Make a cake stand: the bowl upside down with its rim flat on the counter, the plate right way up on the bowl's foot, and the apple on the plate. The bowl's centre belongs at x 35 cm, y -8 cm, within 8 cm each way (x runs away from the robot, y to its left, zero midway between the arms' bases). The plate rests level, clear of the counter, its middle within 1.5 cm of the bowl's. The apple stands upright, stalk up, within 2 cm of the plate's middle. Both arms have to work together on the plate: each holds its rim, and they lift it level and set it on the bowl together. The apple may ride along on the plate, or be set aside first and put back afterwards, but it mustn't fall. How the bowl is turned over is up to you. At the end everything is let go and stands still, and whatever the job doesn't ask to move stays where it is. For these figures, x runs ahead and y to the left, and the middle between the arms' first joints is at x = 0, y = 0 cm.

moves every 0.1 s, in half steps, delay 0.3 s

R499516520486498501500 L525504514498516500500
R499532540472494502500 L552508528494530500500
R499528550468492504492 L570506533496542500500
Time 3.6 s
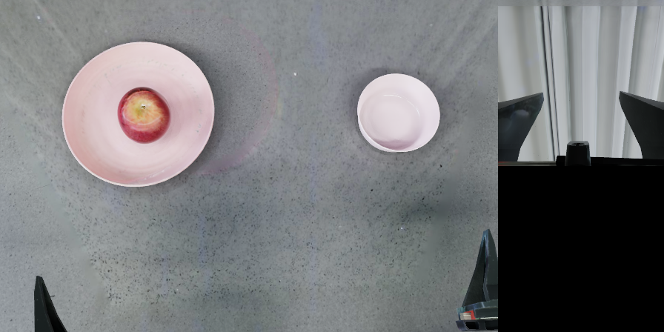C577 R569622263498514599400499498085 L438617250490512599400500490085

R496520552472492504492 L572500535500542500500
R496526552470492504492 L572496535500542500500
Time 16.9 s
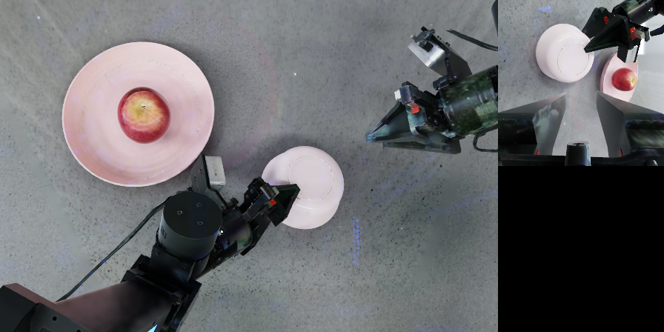C577 R536639290433573488426433503033 L511667278569553549459585466056

L496504504502498504523
L496506502502498504519
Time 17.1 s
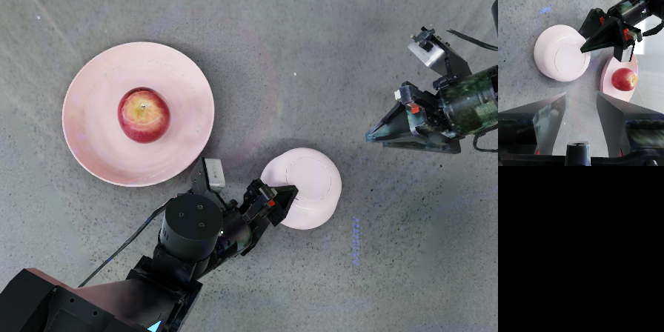C577 R536639290433573488426433503033 L511668279570551550460586467056

L498502502
L498502502
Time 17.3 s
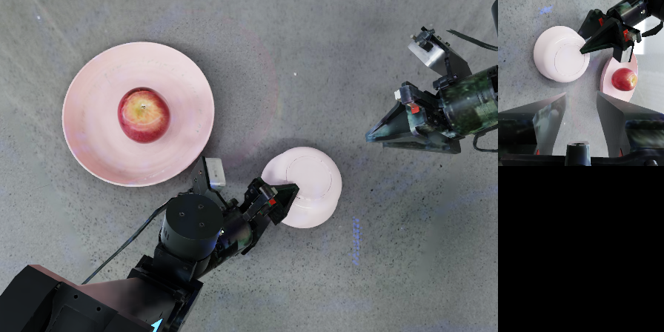C577 R536639290433573488426433503033 L511668279569552550460585467074

L498502502
hold
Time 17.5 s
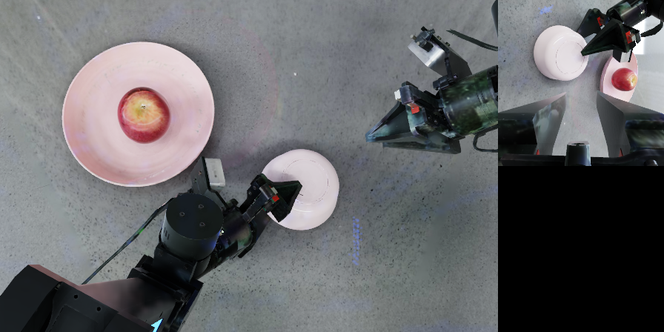C577 R536639290433573488426433503033 L511668279569552550460585467077

L483500491502500502507
L469500478502502502507
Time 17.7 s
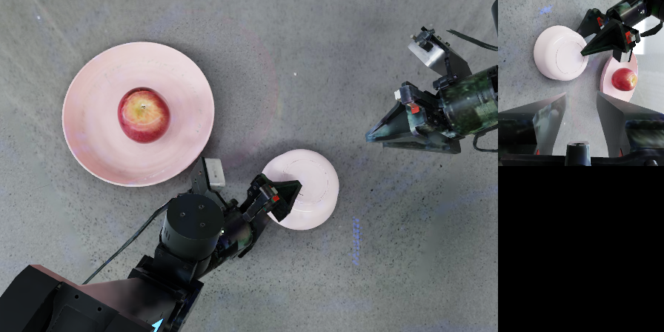C577 R536639290433573488426433503033 L511668279569552551460585467077

L458498471
L456492469
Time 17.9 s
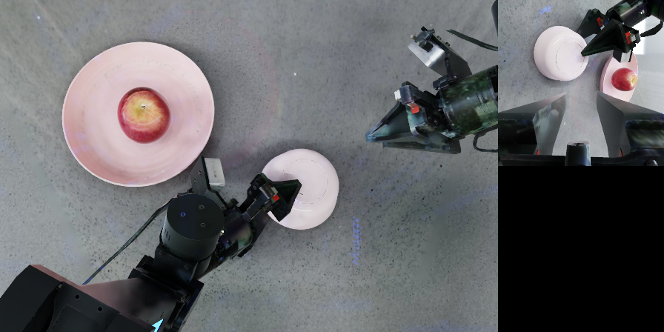C577 R536639290433573488426433503033 L510669278568552551459585467080

L460474471
L469462478
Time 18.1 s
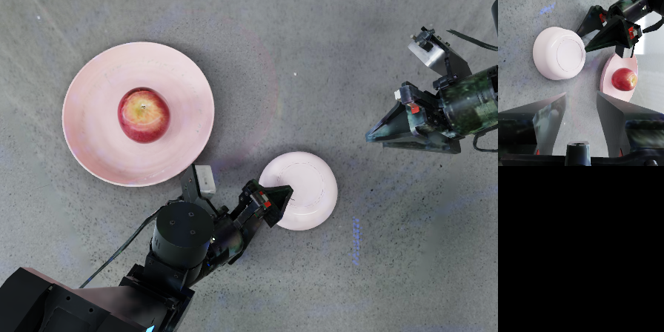C577 R536639290433573488426433503033 L506669276567553552458585467084

L479462483
L483474483
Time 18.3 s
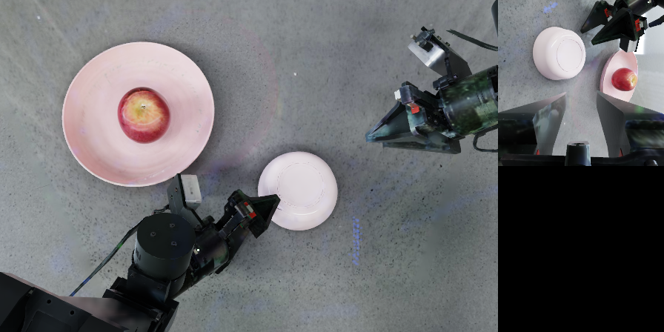C577 R536639290433573488426433503033 L501668272567553552459585467084

L485480485
L489482489
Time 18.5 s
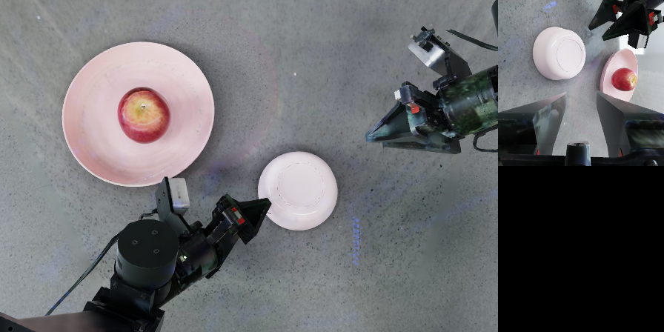C577 R536639290433573488426433503033 L499663271568552553459586469084

L491486489
L491488489
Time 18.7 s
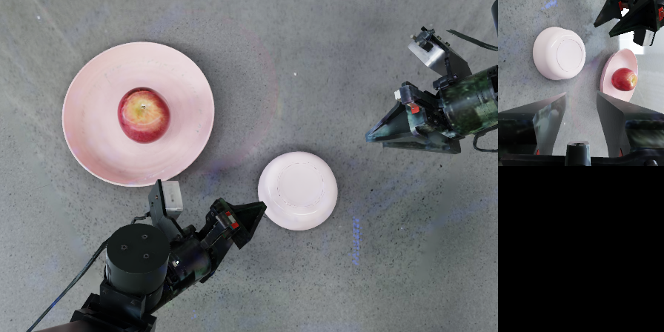C577 R536639290433573488426433503033 L498661270568552552459586468084

L491490489
L493490491
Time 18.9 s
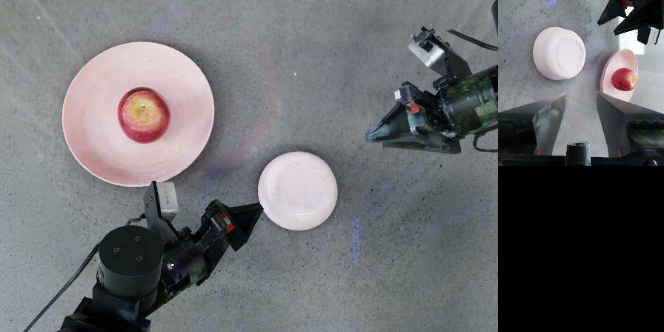C577 R536639290433573488426433503033 L497659269568552552459586468084

L493488491
L494492494
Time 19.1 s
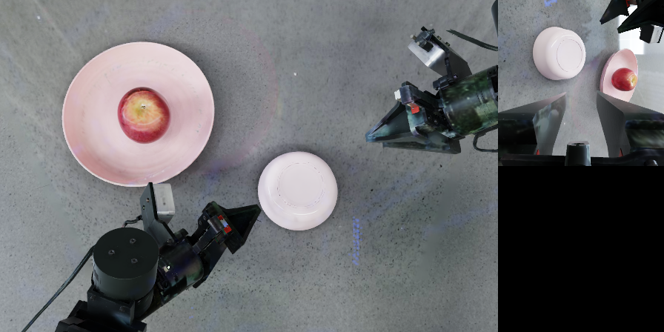C577 R536639290433573488426433503033 L496658269568552552459585468084

L496496496
L498500496
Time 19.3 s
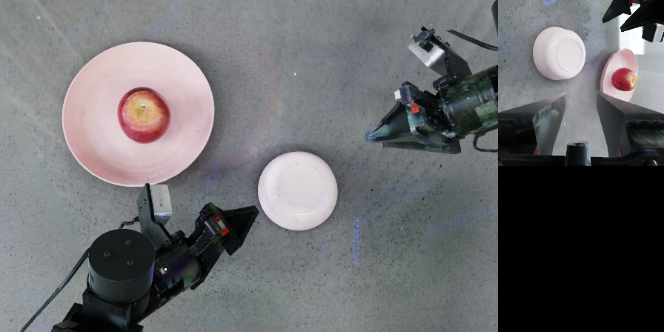C577 R536639290433573488426433503033 L496657268568552552459585468084

hold
hold
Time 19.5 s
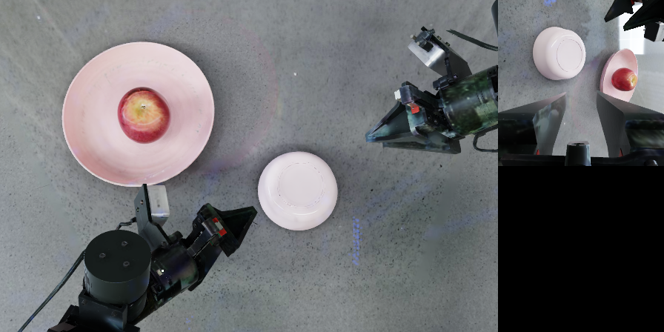C577 R536639290433573488426433503033 L495656268568552552459585468084

R485508507502500498500 L475500510500504504500
R471516514504502496500 L448500523499506508500
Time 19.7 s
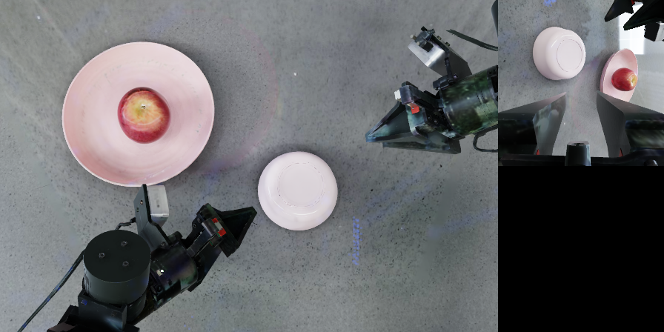C577 R536639290433573488426433503033 L495656268568552552459585468084

R463522519506502496500 L436502530499508510492
R463524519506502496500 L438504526499512510492
R464526522506504496500 L438506524497512510491
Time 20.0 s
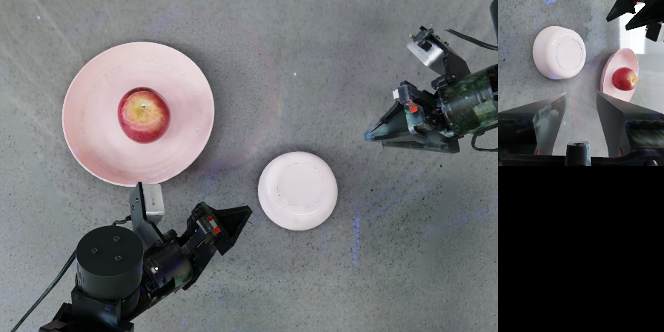C577 R534640291434574489425434502033 L490656270567554552457584468084

R464526522506504496500 L440506522497512512495
R462524521506504496500 L440506522497512512493
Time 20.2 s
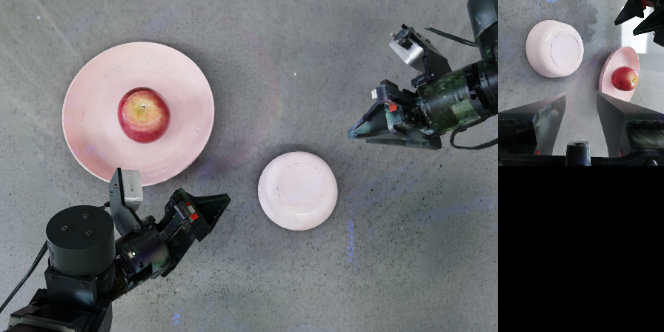C577 R529642293435575490424435500033 L484656274567556550454583469077

R462524521506504496500 L438504522497514510495
R464524524506504496500 L438504522497514510493
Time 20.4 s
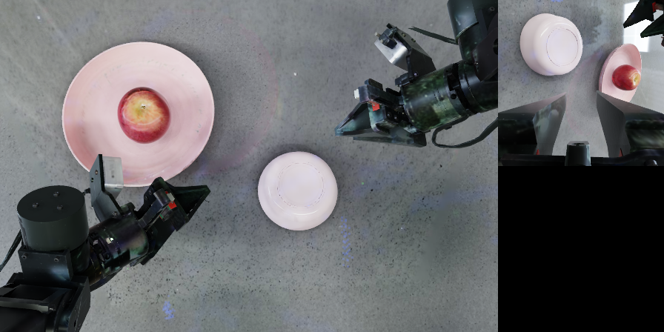C577 R526644294436576492424435500033 L478656277566558548450581470073

R464524524506504496500 L440506522497512510495
R462524523506504496500 L440506522497512510493
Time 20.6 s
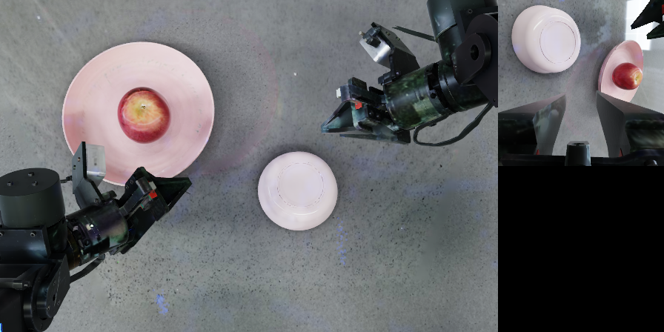C577 R522646296437577494423436499033 L471657280565561546446579471069

R462522523508504497500 L440504522499512510494
R462522523508504499500 L440502522499512510492
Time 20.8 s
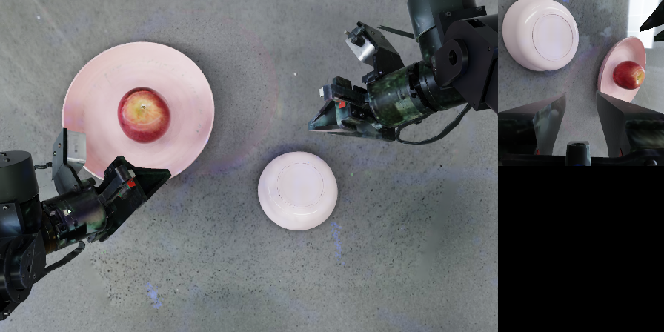C577 R519649298437578495422437498033 L465657283564563543443577473065

R464522526508504499500 L440502522497512510495
R462522525508504497500 L440504522497512508493
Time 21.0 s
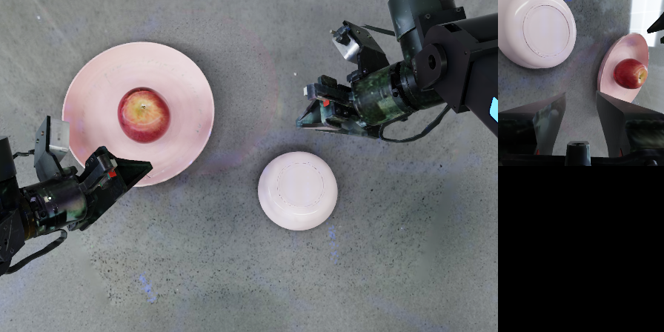C577 R515651299438579497421438497033 L459657286563566542439575474060

R462522525508504497500 L440504522497512508495
R462522525508504497500 L440504522497512510493
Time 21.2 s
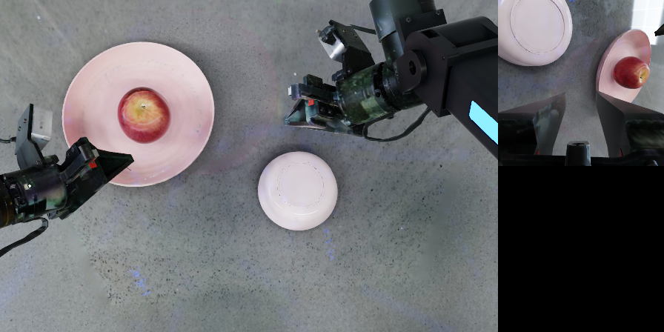C577 R511653301439579499421439496033 L452657289562568540436573476056

R462522525508504497500 L438504524497510510495
R464522526508506497500 L438506522495510510493
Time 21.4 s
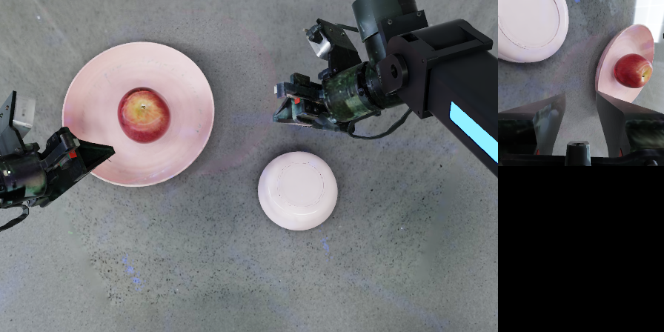C577 R508655303440580501420440495033 L446658291561570538433571478051

R462522525508504497500 L438506522495510510495
R462522525508504497500 L440506522495510510492
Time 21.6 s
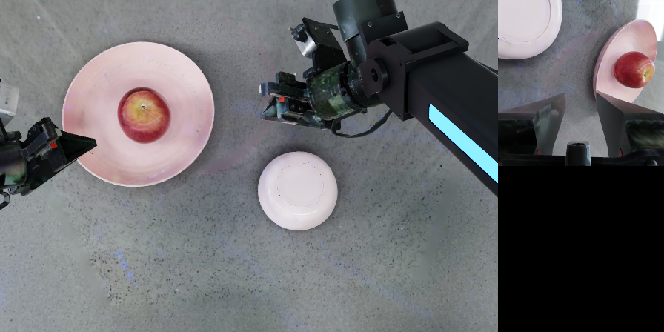C577 R504658305441580503419441494033 L440658295560572536430569481047

R466522522508504499500 L447506518495510508494
R479514517506504498500 L467506508496508506500
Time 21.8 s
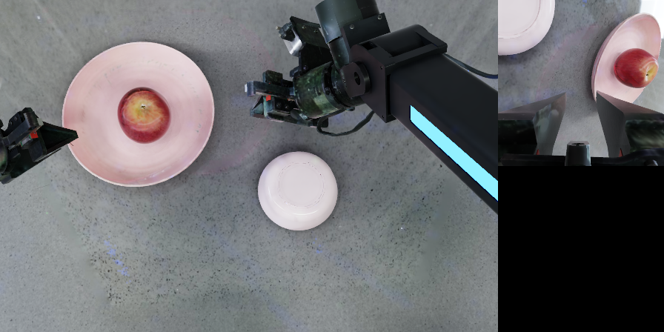C577 R500660306442581505419442493033 L433658298558574534427566482043

R479514519506504498500 L481512507496506506500
R475514520506504498500 L487518511496506506500
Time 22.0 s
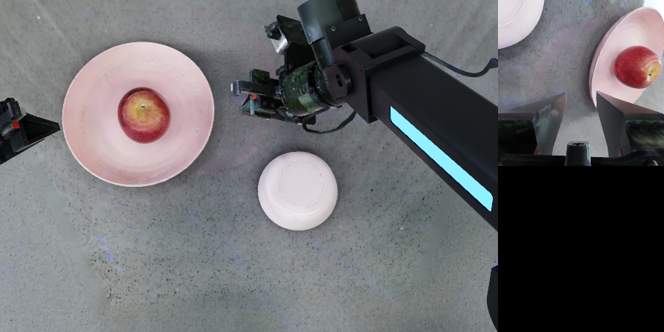C577 R497662308442581507418443492033 L428658301557576532424563484038

R477516518504504498500 L487518513496506504500
R481512513 L497518508496506504500
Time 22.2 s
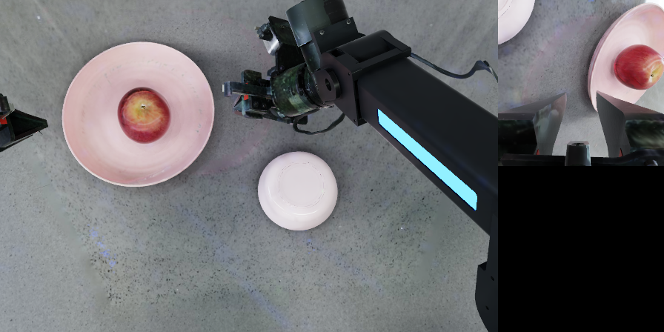C577 R495663309443582509418444492033 L425659301556577531423562485038

R485510513504502498500 L506518504
R489510513 L510518503498504502500
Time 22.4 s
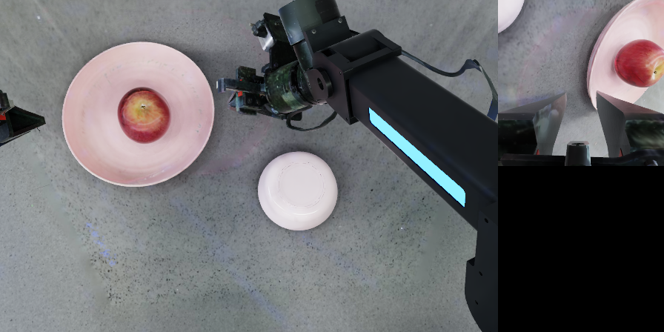C577 R493664310444582510417444492033 L424661303555579529421560486038

R489510511 L510516505
R489508509504504500500 L508516507500502502500
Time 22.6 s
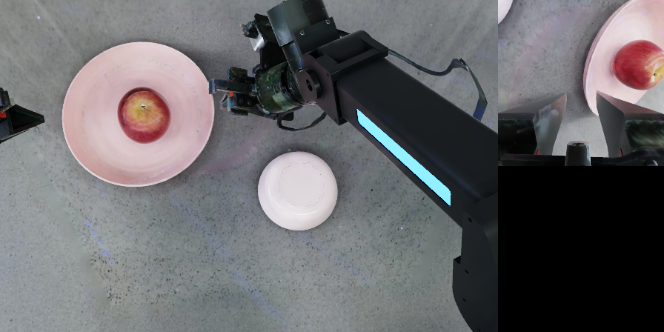C577 R491665311444582510417445491033 L424662303554579528420559487038

R487508511 L505516508500502504500
R489506511 L506514506
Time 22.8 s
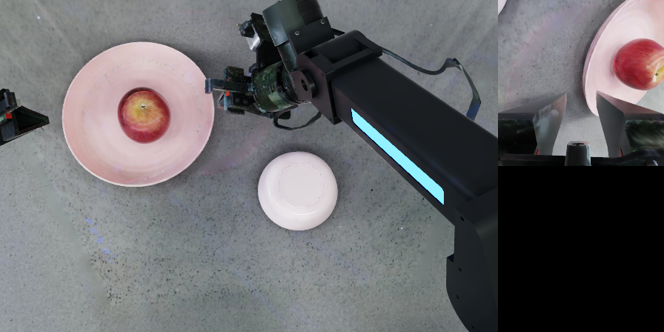C577 R490666311444582511417445491033 L425664304554580527420558488038

R495506508 L504510502
R500502506 L504504500
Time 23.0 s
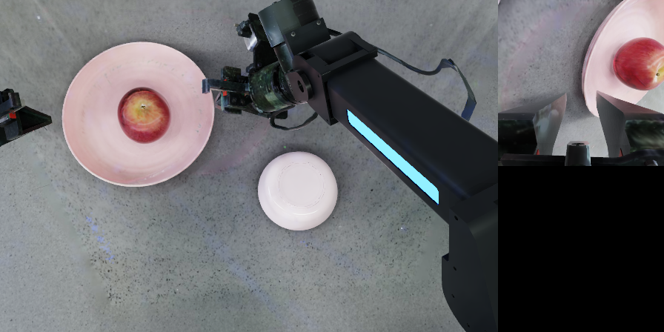C577 R489666312444582512417445491033 L425665304553580527419557489038

R500502506 L502502500
R500502506 L502504500
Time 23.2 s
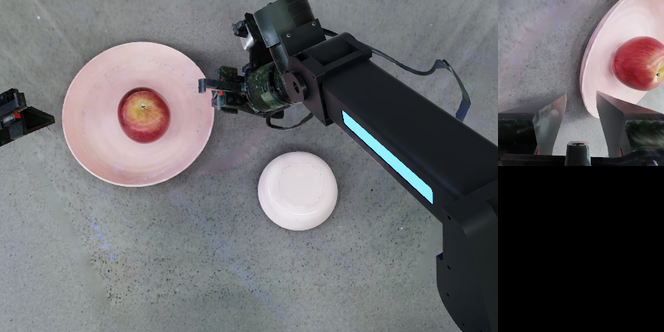C577 R489667312444582512417445491033 L425666305552581527418557489038

R500502506 L504504498
R500502504 L504504498
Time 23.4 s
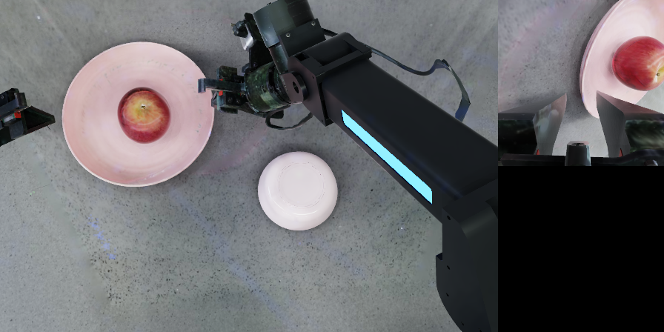C577 R489667312444582512417445491033 L425666305552581527418557489038

hold
hold
hold
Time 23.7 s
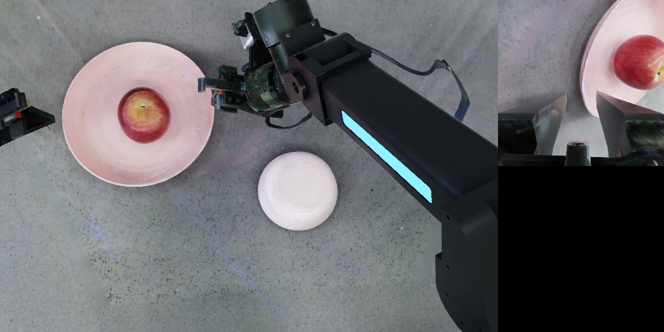C577 R488667313444582513417445491033 L425666305552581527418557489038

hold
hold
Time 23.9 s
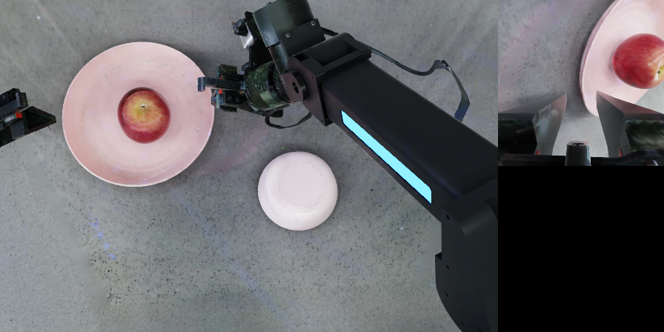C577 R488667313444582513417445491033 L425666305552581527418557489038

R486520505502500498500 L513516509
R471538512 L527532518498502500500
R469544512 L531540520500502500495
R470536506 L525536518500500502495
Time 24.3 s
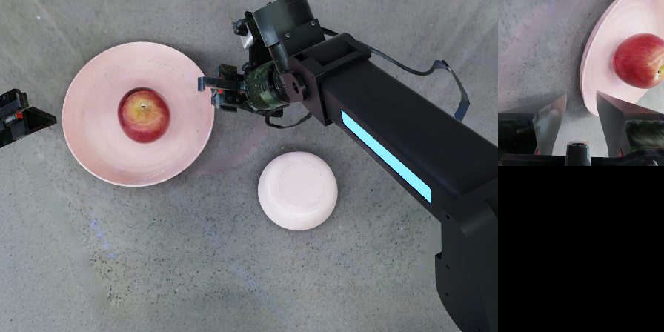C577 R488668314444582514417445491033 L426667305553581527419557488038

R478520504500500502495 L511524513502498502491
R486512505502500500495 L505518508502498502493
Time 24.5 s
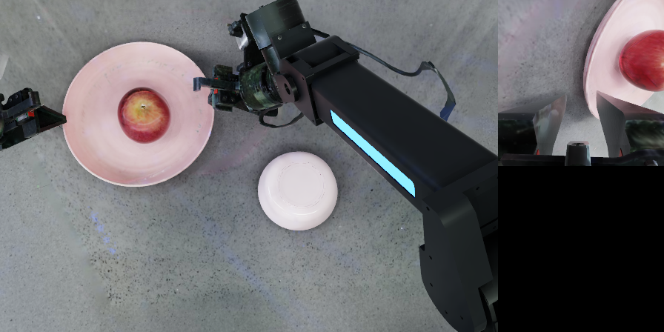C577 R485673315445583514416446491033 L430671307553581525419557489036

R494504506502500500490 L500510506502500500490
R496500504502500500490 L498506502500500500490
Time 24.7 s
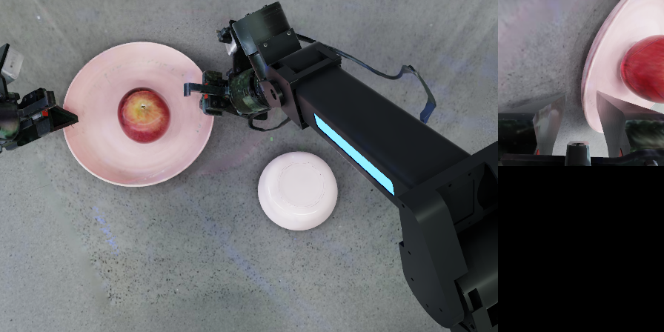C577 R482676314445583513416446491031 L432674308553581525419557488031

R498498500500500500490 L498502500500500500490
R498498500500500500490 L498498500500500500490
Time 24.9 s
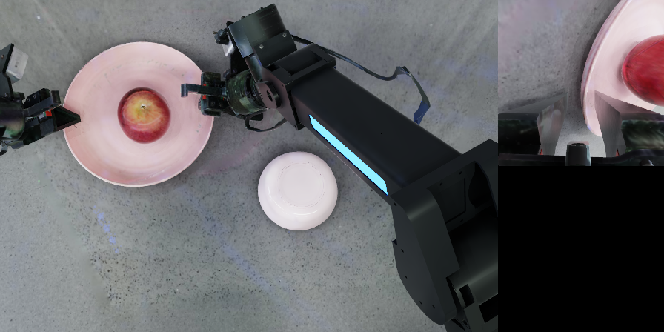C577 R482677315445583514416446491025 L432675308553581526419557488024

R498498500500498500491 L498498502500500500492
R498498500500498500493 L498498502502500500494
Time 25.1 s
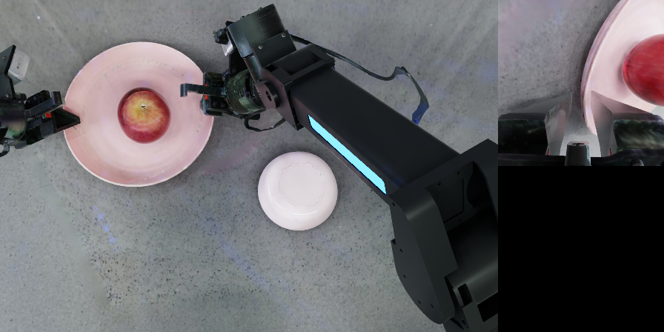C577 R482677315445583514416446491018 L432675308553581525419557488017

R498500498500500500495 L498500500502500500495
R500502498500500500495 L500498500502500500495
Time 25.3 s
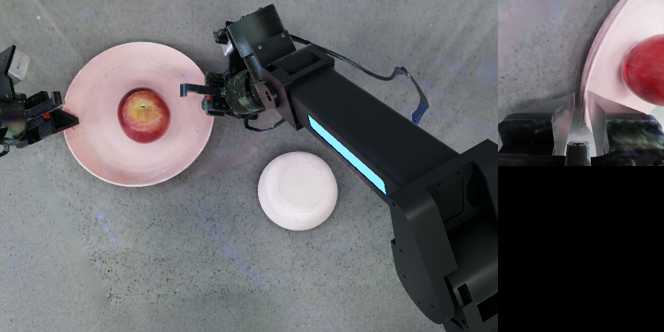C577 R482677315445582514416446491010 L432675308553581525419557488010

R500502498500500500495 L500498500500500500495
R500502498498500500495 L500500500500500500495
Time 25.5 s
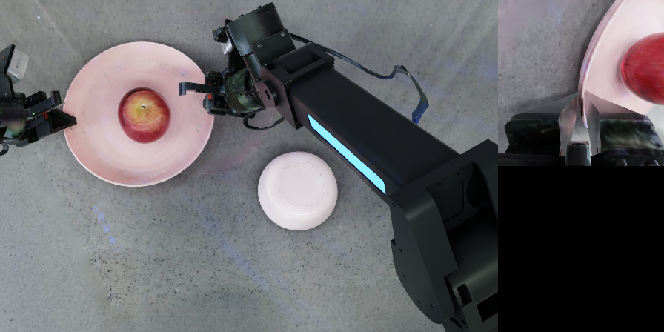C577 R482676315445582514416446491006 L432675308553581526418557488007

R502486498498500500505 L502482498500500500505
R504470496 L504466498
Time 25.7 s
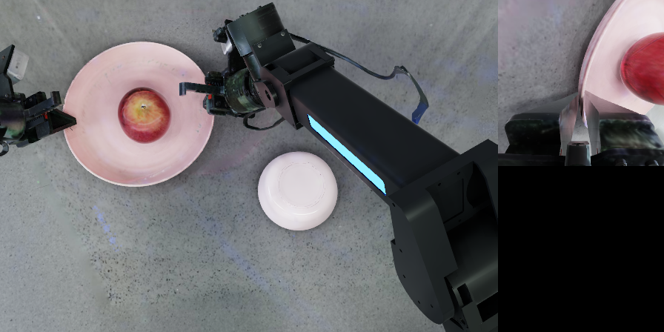C577 R482676315445582514416446491006 L432675308553581526418557488007

R517442491 L517442493
R527420490 L528422494
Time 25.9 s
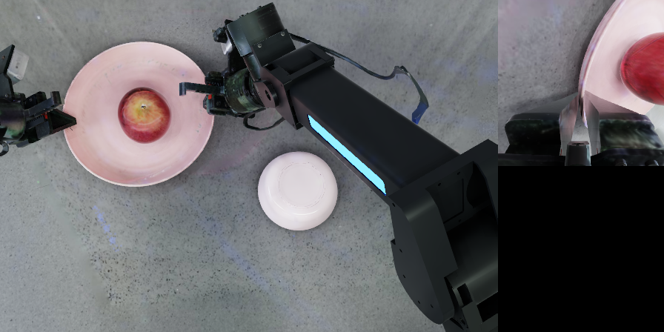C577 R482676315445583514416446491006 L432675308552581525418556488007

R539418487 L541422491
R547430483 L549432485
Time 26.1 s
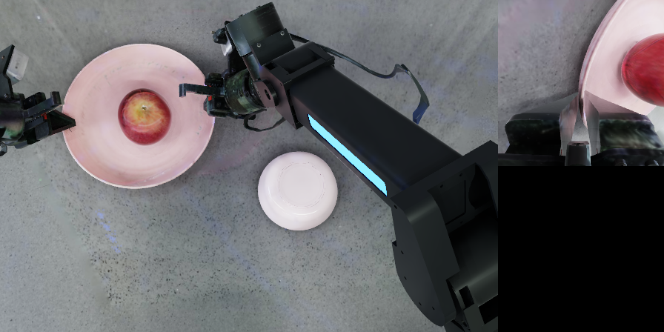C577 R483673313446583512416447491006 L432671307552582524418556488007

R554458478 L556460478
R558478476 L560480478
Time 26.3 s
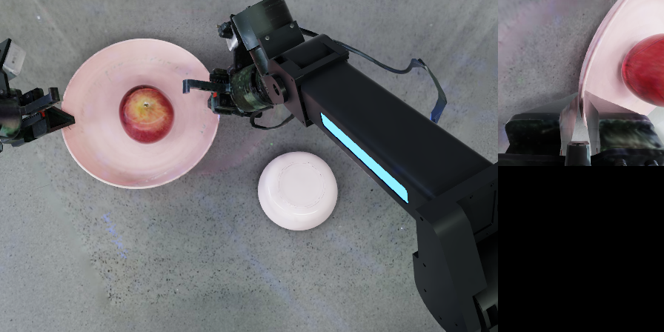C577 R486665312446583513416447491006 L436664306552582525418556489007

R560486478 L561492480
R559486480504500504500 L561490482
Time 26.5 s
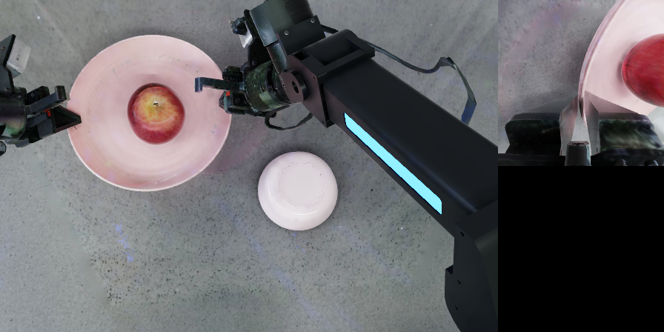C577 R491661310446583513416447492006 L441660303552582524418556488007

R557482482506500504500 L559488484
R557482482506498504500 L559488484
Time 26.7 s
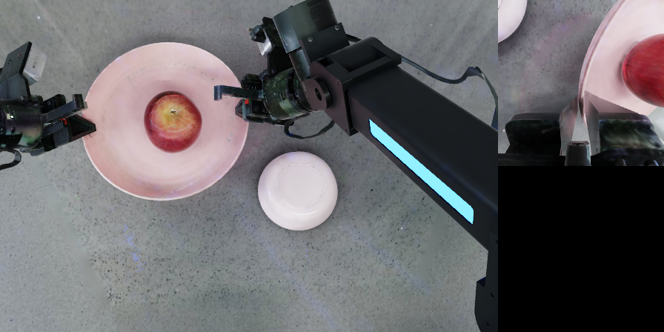C577 R498662306447584512415447493006 L447660299552582523418556488007

R557482482506498504500 L559490482
R558484480506498506500 L559490482
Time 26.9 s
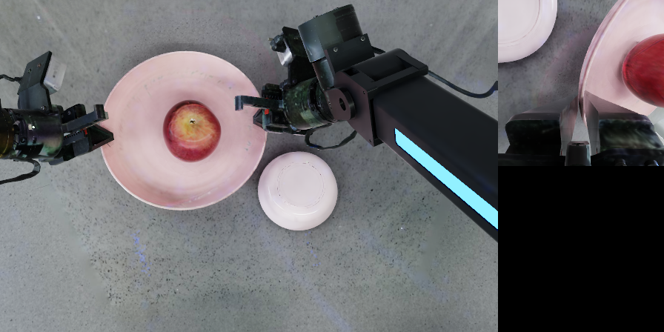C577 R504662303447584512415447493006 L453660297552582523418556489007

R557484482506498506500 L557490482
R555482482506498506500 L557490482
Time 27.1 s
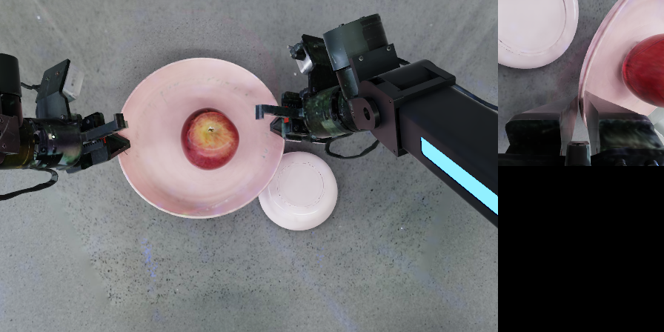C577 R510662300447584512415447492006 L460659294552582523418556488006

R533482492506498504500 L534490494
R528482494506498504500 L528492496
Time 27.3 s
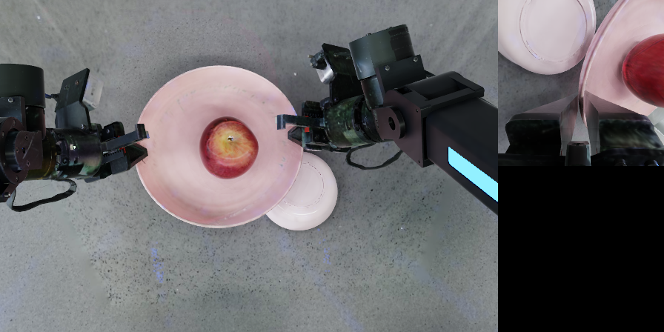C577 R516662297446584512416447492006 L466659291552582523418556489006

R529484490504498504500 L531494492
R535484488504500504500 L535494492
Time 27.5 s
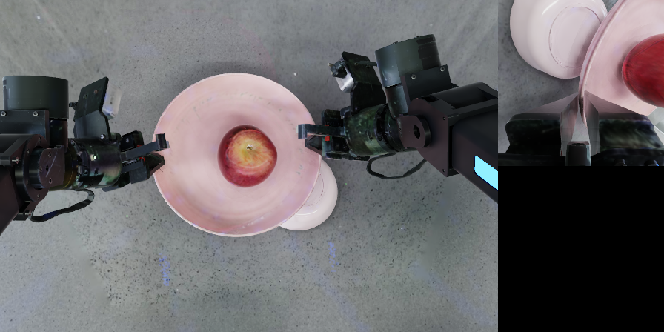C577 R521661296446584512416447492006 L470659289553582524418556489006

R518484497504500506500 L520492499
R512484499504500506500 L514492501
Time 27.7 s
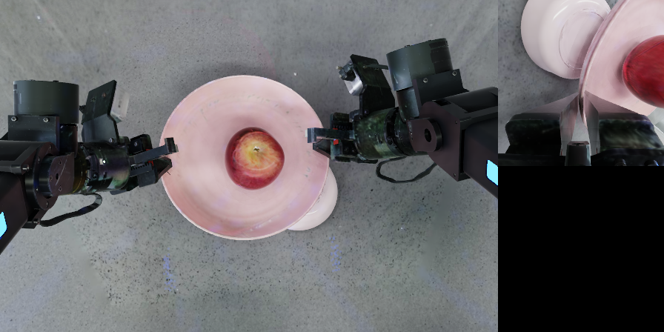C577 R523661294447584512415447492006 L473659287553582524418556489006

R512484497504498506500 L514494501
R516484497504500506500 L516494501
